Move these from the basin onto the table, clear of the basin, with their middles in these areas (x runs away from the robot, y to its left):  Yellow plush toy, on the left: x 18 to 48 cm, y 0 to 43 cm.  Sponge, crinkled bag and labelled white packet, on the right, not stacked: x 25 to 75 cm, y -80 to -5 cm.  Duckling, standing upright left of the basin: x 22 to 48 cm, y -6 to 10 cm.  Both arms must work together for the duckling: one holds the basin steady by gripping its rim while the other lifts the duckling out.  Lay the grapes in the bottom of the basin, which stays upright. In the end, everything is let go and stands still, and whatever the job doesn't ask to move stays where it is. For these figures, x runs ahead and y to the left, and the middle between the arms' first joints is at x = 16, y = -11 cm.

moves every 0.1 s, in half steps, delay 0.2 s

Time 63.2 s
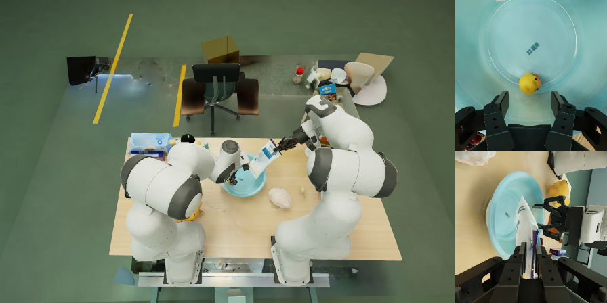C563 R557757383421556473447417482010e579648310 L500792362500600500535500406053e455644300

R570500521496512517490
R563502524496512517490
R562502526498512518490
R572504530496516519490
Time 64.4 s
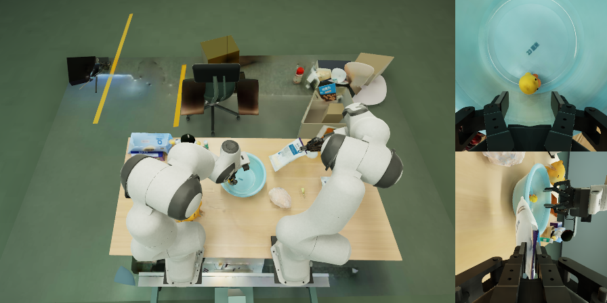C563 R591766390410542489458409496010e595661325 L500792362500600500535500406053e455644300

R503554517502502508490
R503552517503504507490
R502546518503504507490
R500540517504504505490
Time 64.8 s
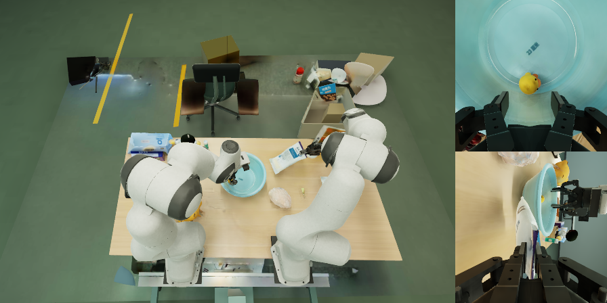C563 R593777389409540488461408497010e598667331 L500792362500600500535500406053e455644300

R498534518504504505490
R498520518504506505490
R499516516503506507490
R500512517503506507490
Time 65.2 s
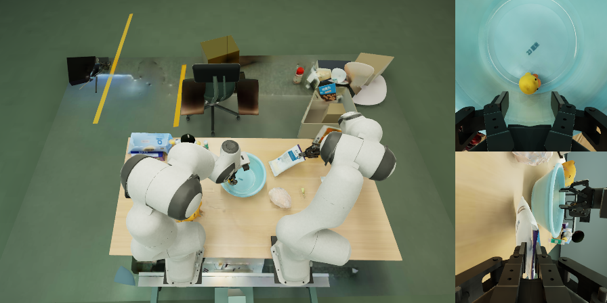C563 R593784390409540488460408497010e600672334 L500792362500600500535500406053e455644300

R500512517503506507490
R500512517503506507490
R499512516503506507490
R499514516505506506490
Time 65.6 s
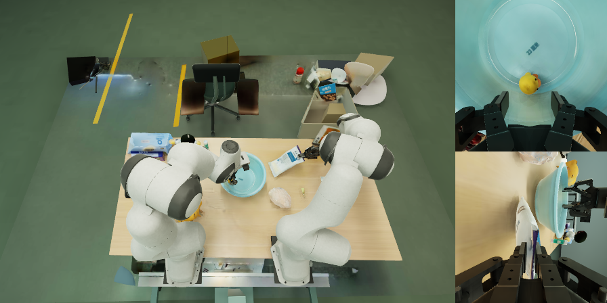C563 R593787390409540488460408497010e600674335 L500792362500600500535500406053e455644300

R499510516504506505490
R500508514504506505490
R500506514502506504490
R500506514502506504490
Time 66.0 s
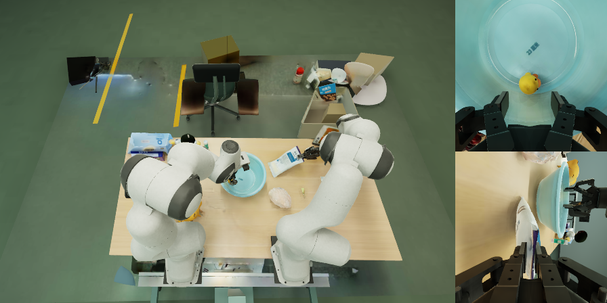C563 R593788390409539488461408497010e601675336 L500792362500600500535500406053e455644300

R500506514502506504490
R500506514502506504490
R501504513502504504490
R503504509
R503500507
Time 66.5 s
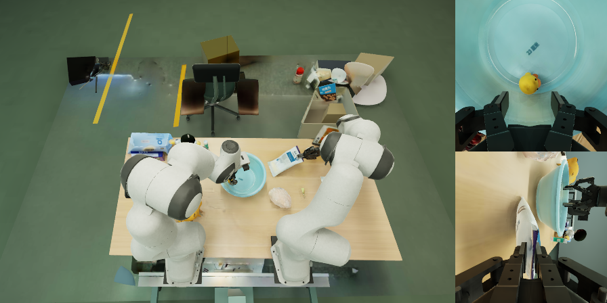C563 R592789391408538490462408497010e601675336 L500792362500600500535500406053e455644300

R502500504
hold
hold
hold
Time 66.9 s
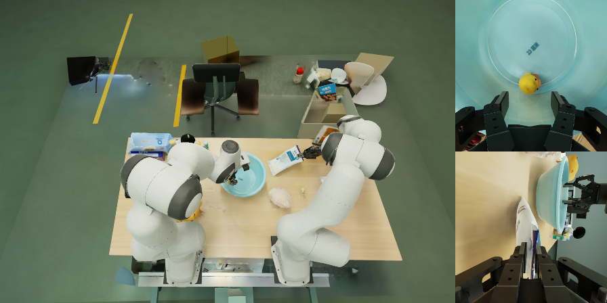C563 R593789392408537491463407497010e603676336 L500792362500600500535500406053e455644300

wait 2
R501506498500500500514
R506512499500500500509
R508518498500500500527
R510522500500500500520
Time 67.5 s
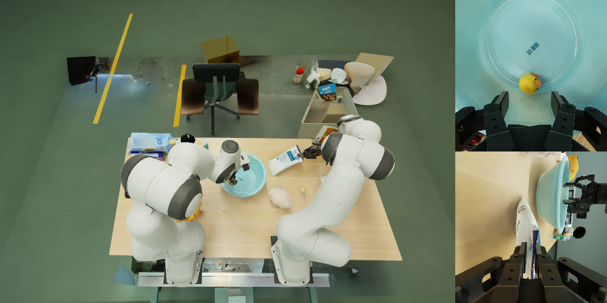C563 R593790392408537491463407496013e603677336 L500792362500600500535500406053e455644300

R511522498499500502535
R513520499501500503524
R536508500501500503518
R560494505502498501507
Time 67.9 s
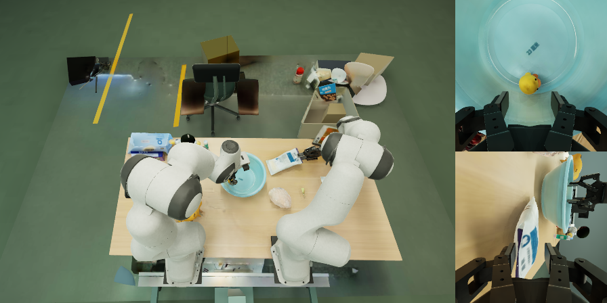C563 R594793392408538491462408497042e604679337 L500792362500600500535500406053e455644300

R567456505502498494500
R566422499500498486500
R543384491499496473500
R516352484498496464500
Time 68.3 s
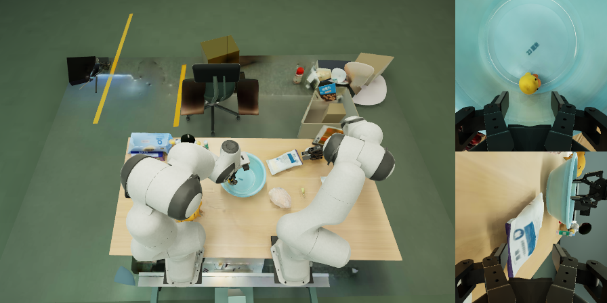C563 R601793394408540494460408496055e606680337 L500792362500600500535500406053e455644300

R473344469499498456500
R435352450499500448500
R405394430498500453495
R389434414498500460495
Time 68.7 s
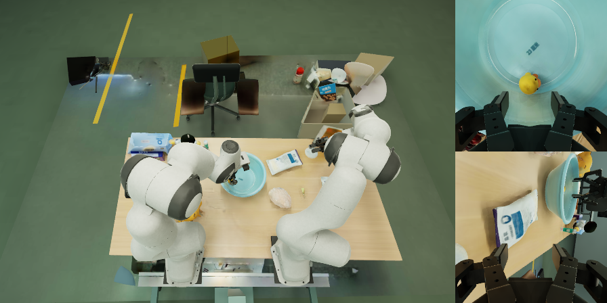C563 R607777397416554494446416494055e600668330 L500792362500600500535500406053e455644300

R389468407498502464495
R396490404497502469500
R401498408499502470500
R401496410499502470500
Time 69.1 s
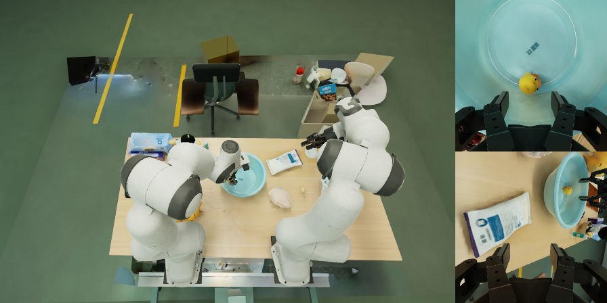C563 R593766393429570495430429494050e586651314 L500792362500600500535500406053e455644300

R429492427499500477500
R429490427500500478500
R428490429500500476500
R418494425499502473500
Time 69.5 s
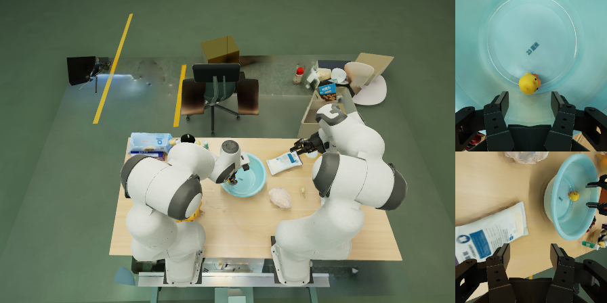C563 R580767386438579496422438494050e579645301 L500792362500600500535500406053e455644300

R434494433500500478500
R431498431501500477495
R431504431501500474495
R422510427502502470495
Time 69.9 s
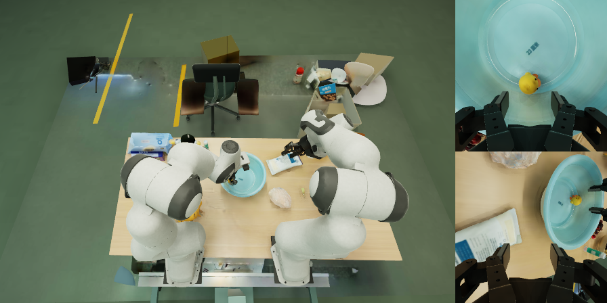C563 R570767381446584497416446495050e575642292 L500792362500600500535500406053e455644300

R418526429501500474500
R425536432500500478500
R441542438500500483500
R457540449501502488500
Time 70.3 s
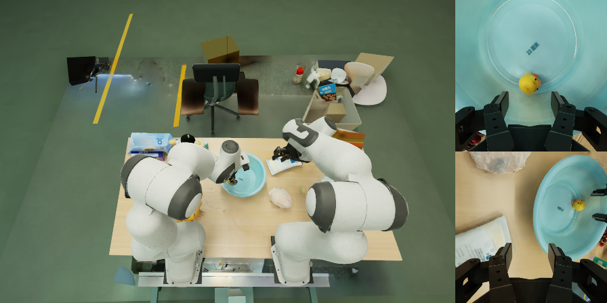C563 R558769377457590497410457495045e572641285 L500792362500600500535500406053e455644300

R469538460500502493500
R477534467
R483534471
R487534477
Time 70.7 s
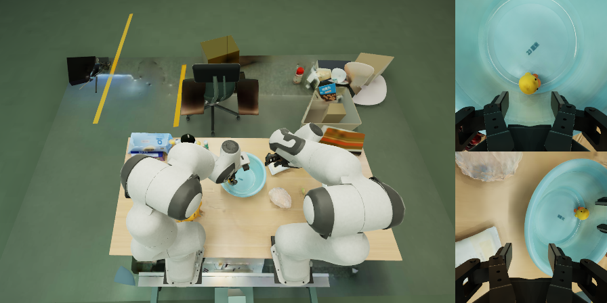C563 R551775372462592498408462494045e570641284 L500792362500600500535500406053e455644300

R488534479
R488534479
R488534479
R488532479
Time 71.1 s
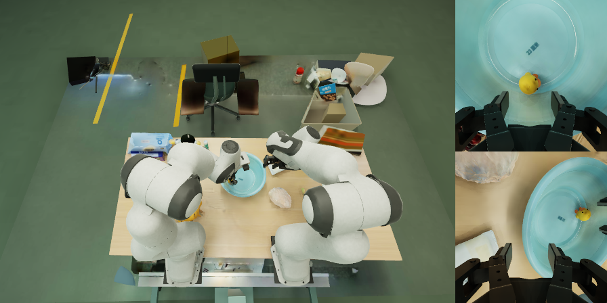C563 R549778371462593498408462495045e569641285 L500792362500600500535500406053e455644300

R490530479
R495524479
R496518481
R498514482
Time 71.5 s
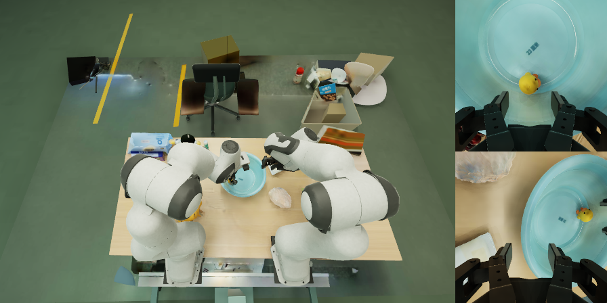C563 R548780371462593498407462496045e569641288 L500792362500600500535500406053e455644300

R498512482
R498510482
R496510481
R497510483
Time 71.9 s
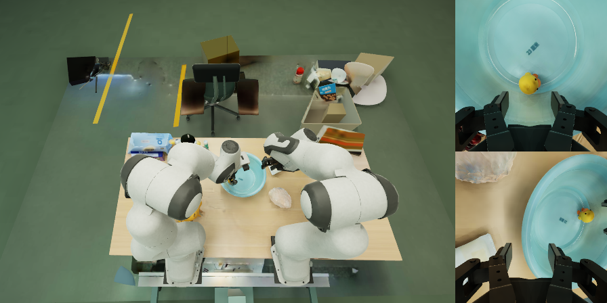C563 R548781371462593498407462496045e569641289 L500792362500600500535500406053e455644300

R497508486
R500504493
hold
hold
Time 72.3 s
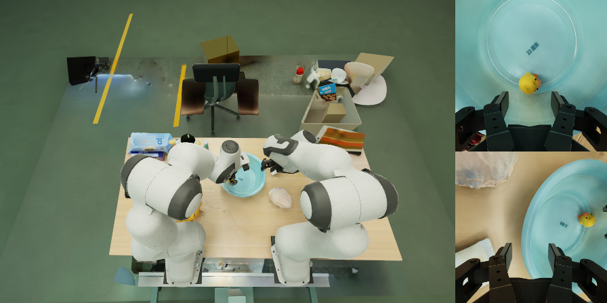C563 R547783369463593497407463495045e569641289 L500792362500600500535500406053e455644300

R502496501
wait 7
R498512503502500501495
R497526505502500501495
R494538505500500500491
R490550500498500499495
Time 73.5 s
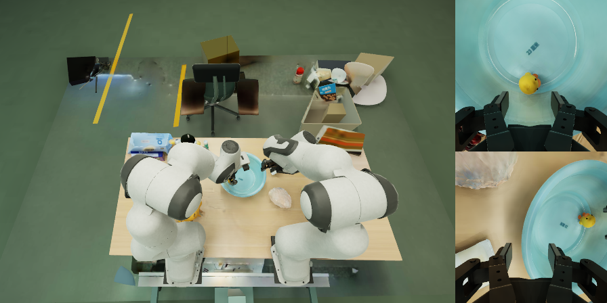C563 R547783369462593498408462495043e569641289 L500792362500600500535500406053e455644300

R487556498497498498492
R481558499497498498495
R484546501497498498484
R487532505497498498487
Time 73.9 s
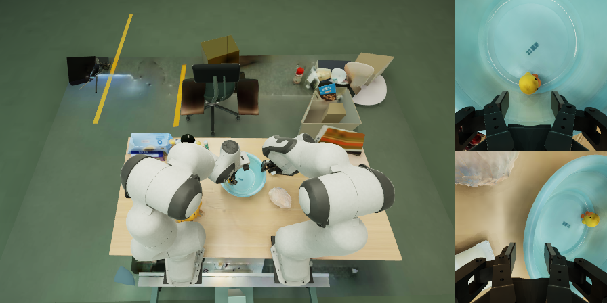C563 R547787369462592499408462495035e568642293 L500792362500600500535500406053e455644300

R490520508497498498488
R490512510
R490512510
R490512510
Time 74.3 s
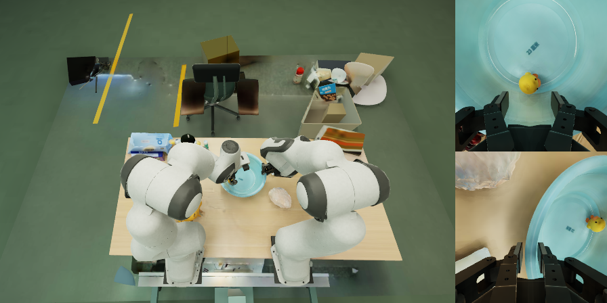C563 R546790368462593498408462495020e568643296 L500792362500600500535500406053e455644300

R492512509
R495512507
R498508503
hold
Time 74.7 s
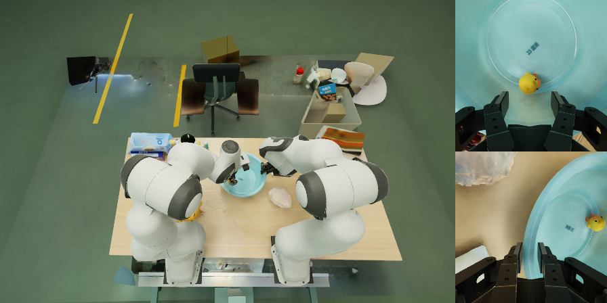C563 R545791369462593498408462494020e567643298 L500792362500600500535500406053e455644300

hold
R501496498
R501494498
R501496498
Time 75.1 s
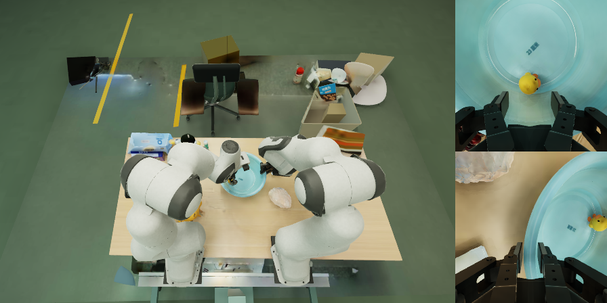C563 R545792370463593497407463494020e567644300 L500792362500600500535500406053e455644300

R501496498
R501496498
R501496498
R501496498
R501496498
R501496498
R501496498502500501494
R501496498502500501494
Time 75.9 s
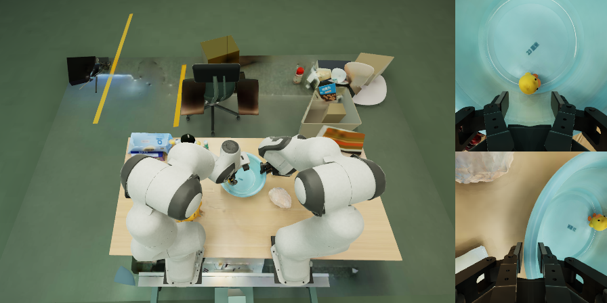C563 R545792370463593497407463495020e567644300 L500792362500600500535500406053e455644300

R501496498502500501494
R501496496
R502500494
R503502492
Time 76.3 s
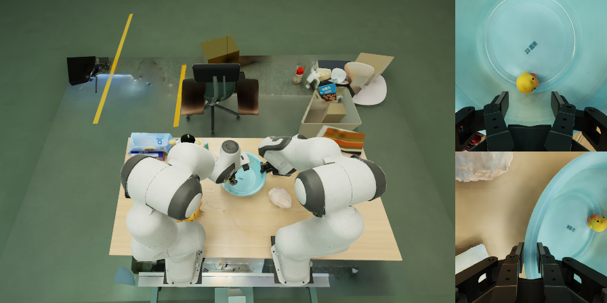C563 R545792370463593498407463495016e567644299 L500792362500600500535500406053e455644300

R503502492
R503502492
R503502492
R502502494
R502502494500500500495 L506522502500510500500
R502502494500500500495 L511544505500522500500
R501502496500498500484 L514560505498520499500
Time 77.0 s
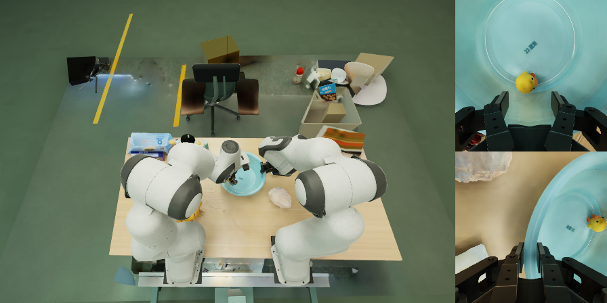C563 R545791370463593498407463495016e567644299 L500792362500600500534500406053e455645300

R502502497500498500484 L519570501495510497500
R501502498500498500484 L519570501493502495500
L520566506495500497500
L516548509
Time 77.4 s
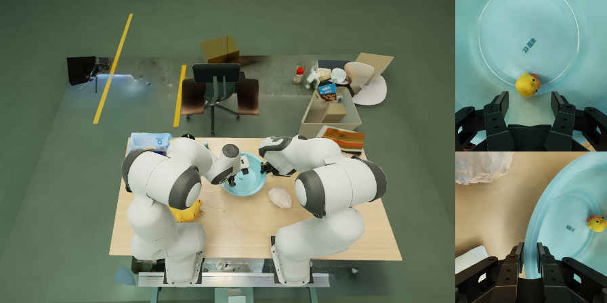C563 R545791369463593498407462495016e567644299 L499798362499600502526502403053e454647307

L510534507
L507522505494500501460
L502516504496498502460
L502514504496500502460
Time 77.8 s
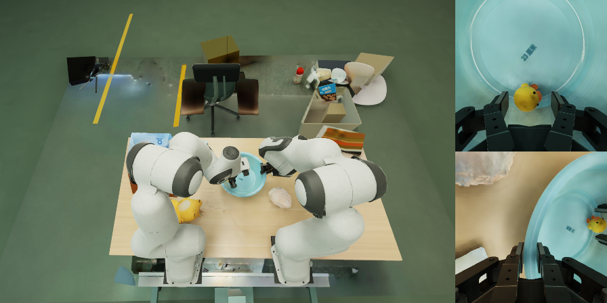C563 R545792369462593497408462495016e567644299 L501804363501600502525501403051e454650314

L501512506496500502466
L504510505497498501477
L504510505497498501476
L504510505497498501476
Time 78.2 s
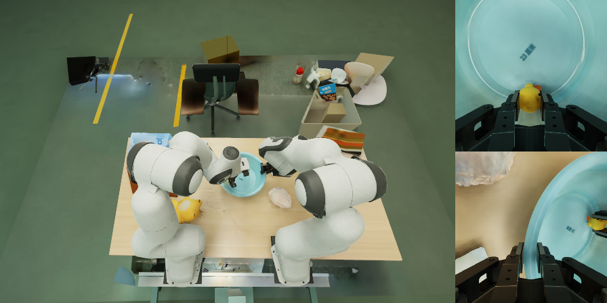C563 R545792369462593497408462494016e567644299 L501804362501600501525501403024e454650315

L504510505
L504508505
L504508505
L504508505
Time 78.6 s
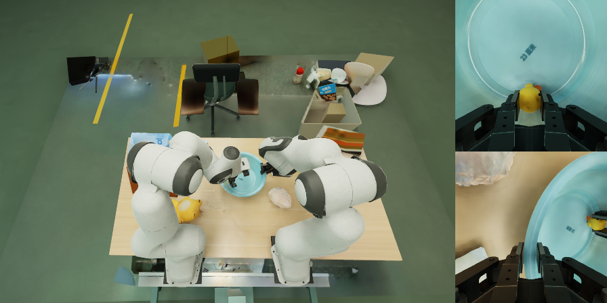C563 R545792369462593497408462494016e567644299 L501804362500600501526501403024e454650315

L504480505
L502452504
L502422504
L497402505
L485394507505504503490
L476402503507504507490
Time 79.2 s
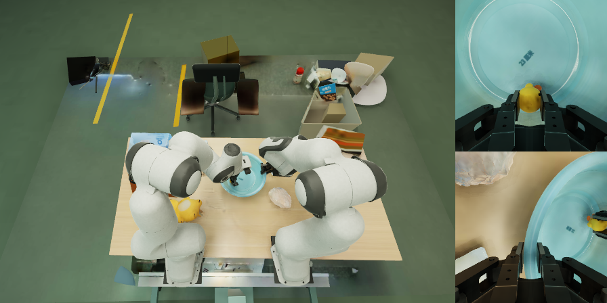C563 R545792369462593497408462494016e567644299 L504801362502600497528497404024e454649312

L475416497507504507490
L476432493507504507490
L476446489505504506490
L477458487504504505490
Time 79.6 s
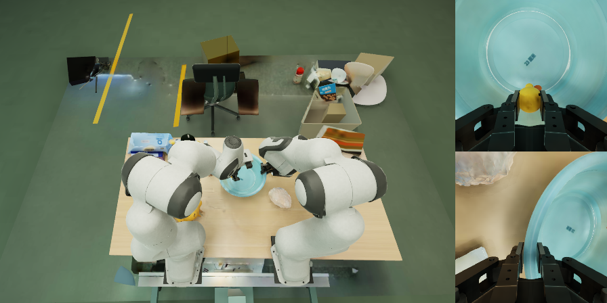C563 R545792369462593498408462495016e567644299 L505789364502600498527497404024e455645300

L479464485
L481466485
L484466484
L486464485
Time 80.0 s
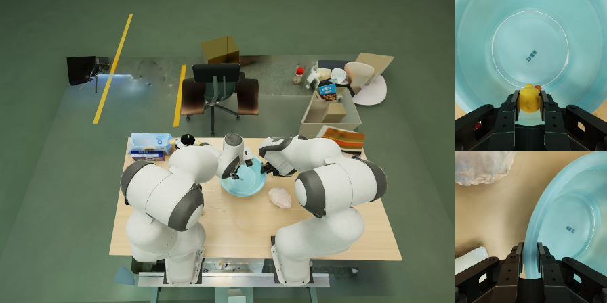C563 R545792369462593498408462495016e567644299 L503784365501600498527498404024e457643293

L487466487
L487470487
L486476488
L486480488
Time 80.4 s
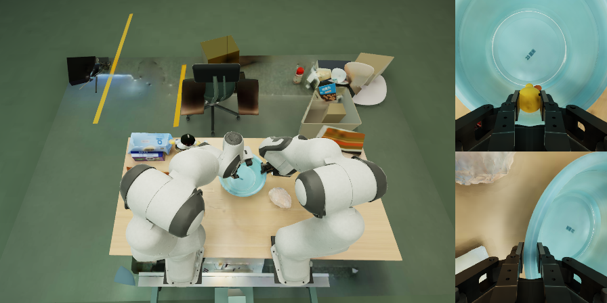C563 R545792369462593498408462495016e567644299 L503782365500600498527498404024e458642290

L486484488
L487484487
L488484489
L488486492
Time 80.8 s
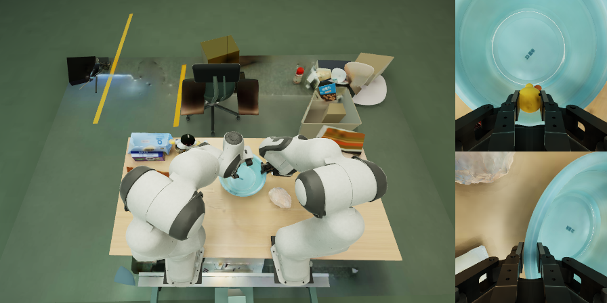C563 R545791369462593498408462495016e567644299 L503781364500600498526498404024e458642288

L492488497
L496492499
hold
hold
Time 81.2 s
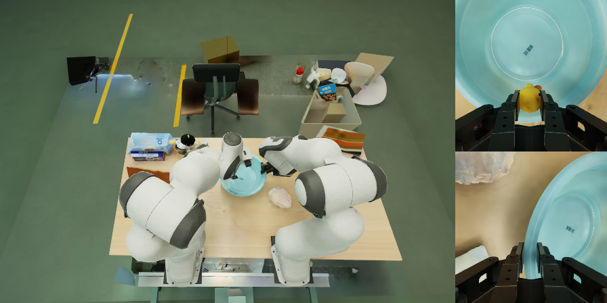C563 R545791369462593498408462495016e567644299 L501779363499600500526500403024e459642284

L504504501
L504506501
L504506501
L504506501
L504506501
L504506501
L504506501
L476504489498508496490
L450504478498518496490
L448502481500516500490
